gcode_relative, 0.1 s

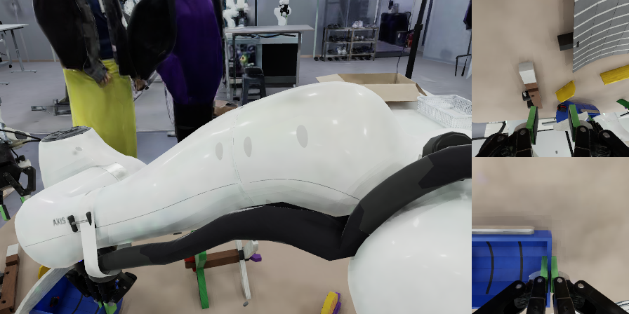R 361 229 42, -1 0 -100, -23 -97 0, 5. L 583 518 100, -45 -41 -79, 48 -86 17, 41. Camera -90 -28 567, 90 3 -44, 3 -100 -2

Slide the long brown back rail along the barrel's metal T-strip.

T1 G91 G1 X0.0 Y0.0 Z0.0 A0.0 B0.0 C0.0 S0.3
T2 G91 G1 X0.6 Y2.6 Z-7.2 A1.8 B0.0 C-0.2 S40.3
